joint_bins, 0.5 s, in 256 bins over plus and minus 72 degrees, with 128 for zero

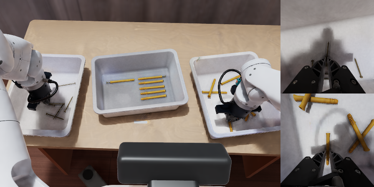R joints -25 -28 -2 -95 135 51 -52, 374 -274 16, -1 1 -100, 7 -100 -1, 7. L joints -18 -66 92 -72 122 15 31, 437 365 16, 0 0 -100, 98 -20 0, 4. Camera -10 32 835, 51 1 -86, 1 -100 0

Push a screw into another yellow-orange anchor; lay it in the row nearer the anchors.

129 128 128 128 129 128 127 0 128 128 128 129 128 128 129 0
